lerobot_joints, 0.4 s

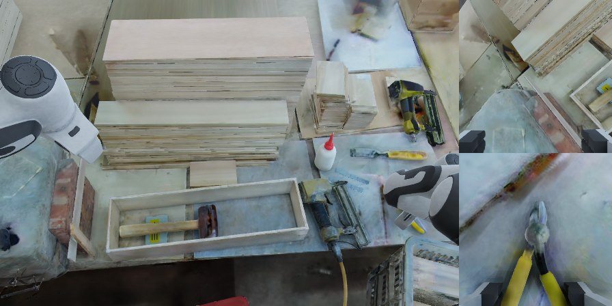R joints -20 70 0 -88 0 158 -26, 590 -556 26, -1 0 -100, 77 -63 -1, 49. L joints -34 -15 35 -152 53 146 30, 448 353 430, 28 31 -91, -39 -83 -40, 77. Camera 44 -76 1059, 54 9 -84, 16 -99 0
{"right_j1.pos": -20.4, "right_j2.pos": 70.4, "right_j3.pos": 0.0, "right_j4.pos": -88.0, "right_j5.pos": 0.2, "right_j6.pos": 158.2, "right_j7.pos": -26.3, "right_grip.pos": 63, "left_j1.pos": -34.3, "left_j2.pos": -15.1, "left_j3.pos": 35.4, "left_j4.pos": -152.1, "left_j5.pos": 52.7, "left_j6.pos": 146.0, "left_j7.pos": 29.6, "left_grip.pos": 99}

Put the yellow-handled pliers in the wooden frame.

{"right_j1.pos": -20.3, "right_j2.pos": 66.6, "right_j3.pos": 0.0, "right_j4.pos": -91.4, "right_j5.pos": 0.2, "right_j6.pos": 157.8, "right_j7.pos": -26.2, "right_grip.pos": 8, "left_j1.pos": -34.3, "left_j2.pos": -15.1, "left_j3.pos": 35.4, "left_j4.pos": -152.1, "left_j5.pos": 52.7, "left_j6.pos": 146.0, "left_j7.pos": 29.6, "left_grip.pos": 99}
